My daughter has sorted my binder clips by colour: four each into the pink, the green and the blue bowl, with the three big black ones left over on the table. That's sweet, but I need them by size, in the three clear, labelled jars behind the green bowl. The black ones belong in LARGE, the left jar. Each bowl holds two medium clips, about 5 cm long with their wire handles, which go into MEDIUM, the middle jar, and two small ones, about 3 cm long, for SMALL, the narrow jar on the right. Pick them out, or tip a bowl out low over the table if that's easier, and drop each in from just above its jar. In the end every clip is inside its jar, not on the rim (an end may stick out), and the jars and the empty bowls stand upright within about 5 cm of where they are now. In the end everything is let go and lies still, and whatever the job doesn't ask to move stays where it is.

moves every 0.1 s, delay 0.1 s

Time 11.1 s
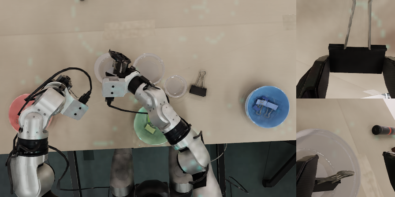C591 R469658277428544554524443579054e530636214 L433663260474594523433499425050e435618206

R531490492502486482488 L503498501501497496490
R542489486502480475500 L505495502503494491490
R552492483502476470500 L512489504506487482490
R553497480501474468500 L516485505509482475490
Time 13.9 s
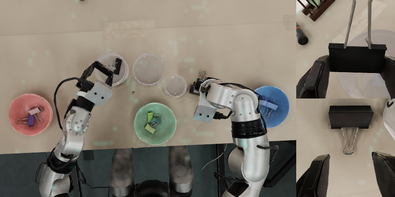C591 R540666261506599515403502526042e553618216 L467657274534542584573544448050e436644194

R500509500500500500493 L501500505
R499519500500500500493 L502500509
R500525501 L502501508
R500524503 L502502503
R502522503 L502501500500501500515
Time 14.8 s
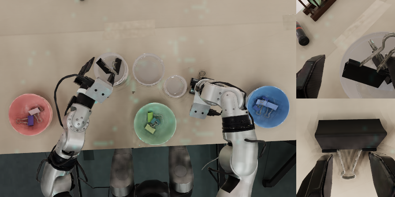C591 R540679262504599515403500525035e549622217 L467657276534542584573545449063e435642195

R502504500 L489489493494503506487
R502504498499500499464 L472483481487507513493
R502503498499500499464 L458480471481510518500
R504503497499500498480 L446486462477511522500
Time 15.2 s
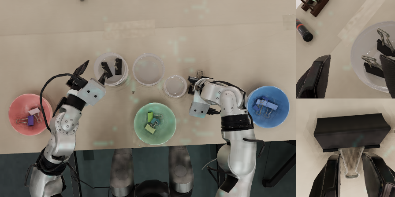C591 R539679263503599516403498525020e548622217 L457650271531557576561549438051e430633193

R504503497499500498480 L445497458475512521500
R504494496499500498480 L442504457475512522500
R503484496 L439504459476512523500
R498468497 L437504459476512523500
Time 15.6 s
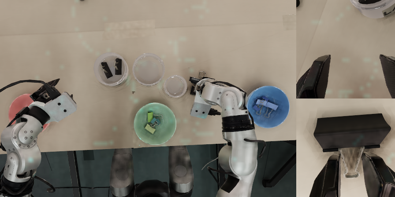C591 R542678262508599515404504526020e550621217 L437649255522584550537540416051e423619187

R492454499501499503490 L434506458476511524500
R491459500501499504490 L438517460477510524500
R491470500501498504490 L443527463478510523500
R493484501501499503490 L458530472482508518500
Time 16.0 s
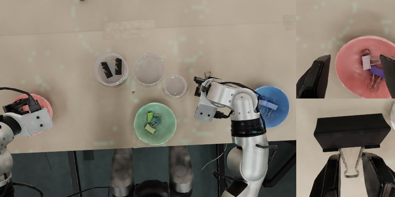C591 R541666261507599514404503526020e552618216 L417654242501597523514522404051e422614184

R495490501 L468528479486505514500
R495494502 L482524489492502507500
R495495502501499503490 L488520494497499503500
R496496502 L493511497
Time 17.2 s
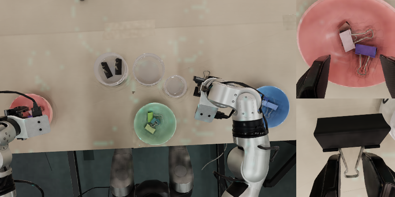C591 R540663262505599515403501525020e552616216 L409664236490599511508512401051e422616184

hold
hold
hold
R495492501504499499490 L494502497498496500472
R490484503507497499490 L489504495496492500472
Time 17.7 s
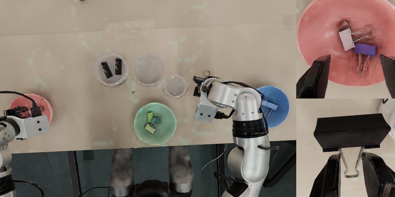C591 R540662262505599516403501525020e553616216 L408664236490599510509511401039e422617185

R472468500515493499490 L481507493494485501484
R458457496520490499490 L474509491492480501500
R444465480525488500490 L477512492494484502500
R436480467527487500490e512503492 L483514492496490502500
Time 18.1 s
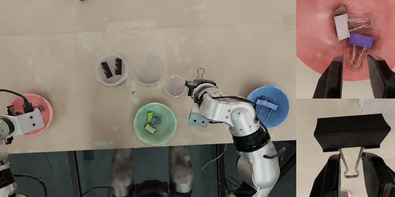C591 R528651260503593537401498515020e556616214 L402667234490599502528505404024e423619188

R430490483528488500490e491505505 L491516495498496501500
R427494506528488500490 L495519498
R428498526526490500490 L497516499
R435497536527492500490 L498512499
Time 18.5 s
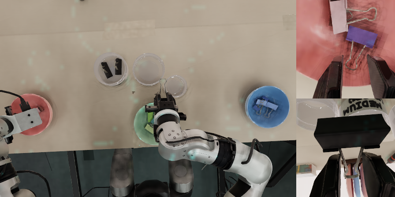C591 R501648256493577564400495495020e549618216 L400672233489599500532503405024e424621190

R438497541527493499490 L499506499
R439497542527493499490 L500504499
R446499538524494499490 L500502499
R455502534522495499490
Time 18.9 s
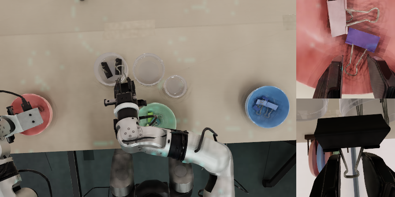C591 R478649266484558580401497483020e532620219 L399673233489599500532504405024e424622190

R472501526516497499490 L500501499499501501476
R483499520512499499490 L500501499499501501476
R494498512507500500490 L500501500499501501488
R498498506504500500490 L500500500500500500488e500495502
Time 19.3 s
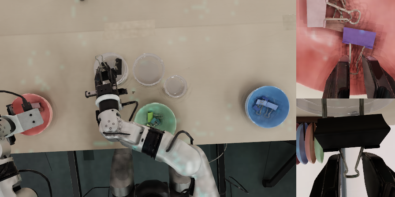C591 R467650273481545587402500478020e519622217 L399674233489599500531503405013e424621190

R501497503 L502490501500500500488e499490499
R500498501 L505482500
R500498501 L513468504
L521459509
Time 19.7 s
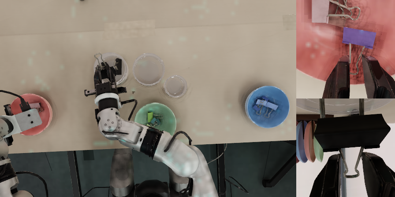C591 R467650274481543588402500479020e519622217 L400668233488599499531503405013e424618190

L519465510
L513476506
L505488502
L503494502
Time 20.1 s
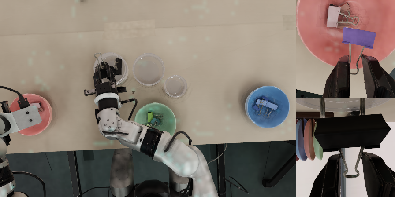C591 R467649274481542589402501479020e519623217 L406658236488599499531502405013e424615190

L501496502
L501496503
L500497503
L500497503
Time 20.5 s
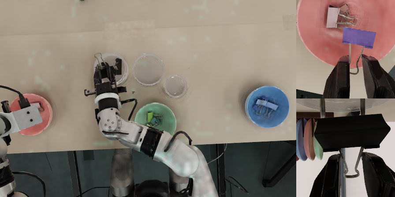C591 R467649274481542589402501479020e519623217 L406658236488599499531502405013e424615190

L500498502
hold
hold
hold
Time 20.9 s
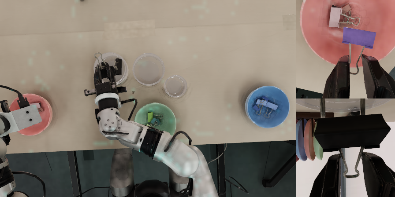C591 R467649274481542589402501479020e519623217 L406658236488599500531503405013e424614190

hold
R500500500500500500515
R500500500500500500515
R500500500500500500511
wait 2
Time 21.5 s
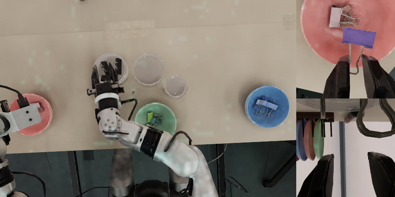C591 R467649274481542589402501479033e519623217 L406658236488599500531503405013e424614191

hold
hold
hold
hold
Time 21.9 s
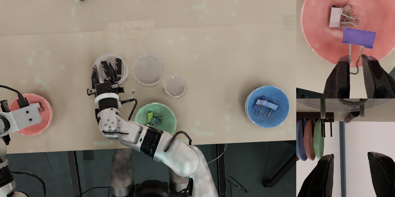C591 R467649274481542589402501479033e519623217 L406658236488599500531503405013e424614191

R509500498499503502516 L509496503501500499490
R518499495497506504516 L518491507502501498490
R539498489493514508508 L540486514505501495490
R553497482489519512500 L558485519507502492490
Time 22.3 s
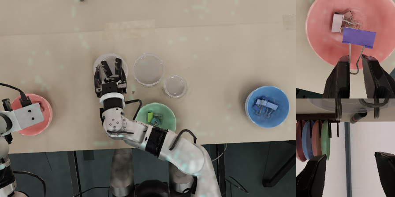C591 R473650274486543589401498485048e524623218 L410655238490599502530505405013e424614191

R563497478487522516500 L572490520508502490490
R562496475487523517500 L577496519508502490490
R563496475487523518500 L577500518508502491490e513500521
R562496476487523518500 L576499519509501491490e518499525
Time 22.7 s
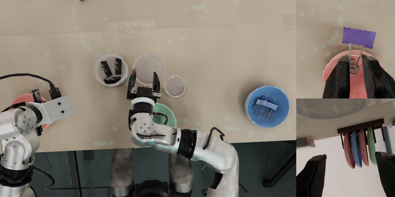C591 R499650269505556583403484517049e542626218 L435652246501599512527511404013e427615196

R564495477487524518500 L574502516507500491490
R563495477487524518500 L574505515506501491490
R564496478487524518500 L572501519508500491490
R564497478488524518500e541480470 L570499523509500491490
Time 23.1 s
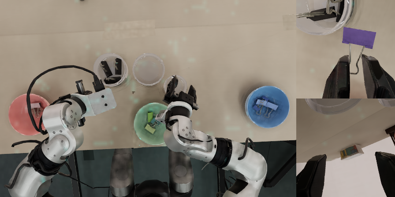C591 R526650262519571568418473551049e558626211 L463652254513597521525518405013e436616207

R565497479488524518500e538475467 L562502536510499491490
R564500478487524518500 L554504547510499491490e549505519
R562502479486523519500 L541515546510499493490e542509512
R565499481487524518500 L532525537508500493490
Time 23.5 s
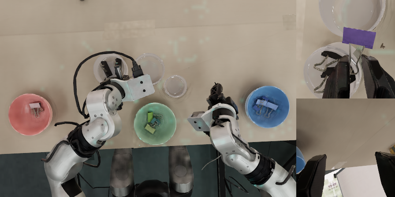C591 R555651254524586546448472581049e573618198 L489655269525591532526526407013e454621216

R566498482488525518500 L520524525506500495490
R566499482488525518500 L512515517504500496490
R561511483488525518500 L506506510503500498490
R557523483488524517500 L504502504
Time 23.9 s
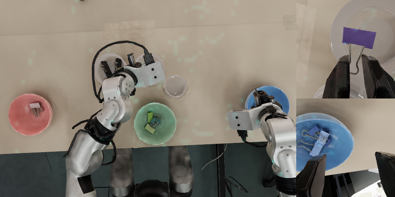C591 R580651248518595524481479596049e577614192 L494663275529588537528529409013e462624217

R543529485490520513500 L503499501
R531529488492515510500 L503498499
R517523494496508505500 L503498500
R510519497499504502500 L504498500
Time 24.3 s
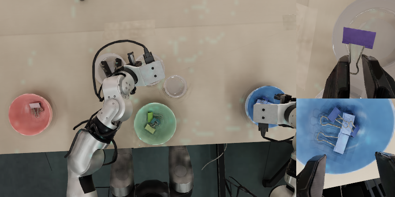C591 R591661245509599511502489599049e576616194 L494663276529588537528529409013e462624217

R505510498e500499500 L503499499
R502505498e500497500 L502499500
R500502498
R500501498
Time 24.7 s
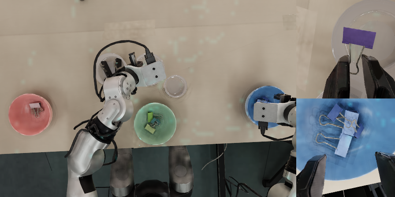C591 R592664245510599511502489599049e575617195 L494663276530588537528530409013e462624217

hold
hold
hold
hold
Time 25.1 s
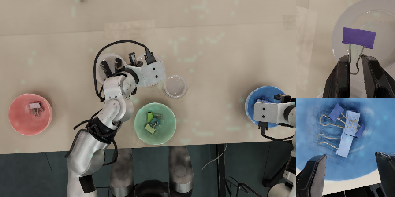C591 R592664245510599511503488599049e575617195 L494663276529588538528530409013e462624217

hold
hold
R497501499498495499481 L499500495
R494501498496489498481 L499500489
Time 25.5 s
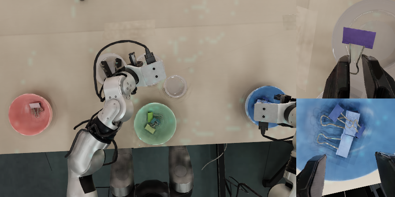C591 R592664245510599511503489599040e575617195 L494663276529588538528530409013e462624217

R486502497492477496490 L499500490
R478502497489468494500 L500501494
R475505496487461492500 L500501498499500500515
R476507496486459492500 L499502499499500500515
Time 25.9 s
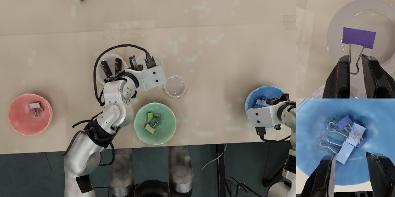C591 R586664244513599505470499596030e574617197 L495662273530588538527530409015e460625217

R486512496487462492500 L498502499499499500511
R495515497488466493500
R504517497491477494500 L492494496500504503524
R505517497494485496500 L486487493500509505524
